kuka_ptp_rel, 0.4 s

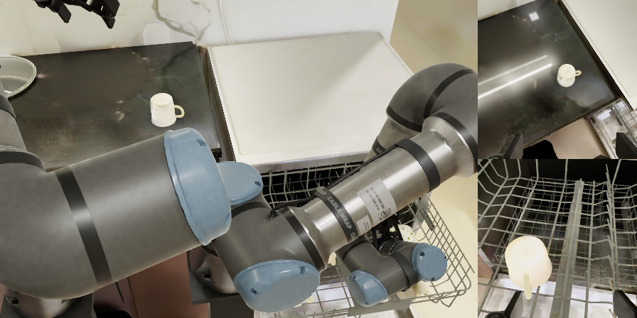R joints -163 -161 -127 24 134 -82, 169 -535 -250, 69 13 -71, 19 -98 0, 87. L joints -70 -42 -120 -87 70 41, 304 42 374, 43 -21 -88, -42 -91 1, 88. Camera -593 -97 805, 74 -11 -67, -15 -99 0

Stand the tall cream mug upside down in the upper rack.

R: PTP_REL {A1 -4.66, A2 -0.41, A3 10.02, A4 -7.22, A5 0.02, A6 2.34}
R: GRIP(87.1)
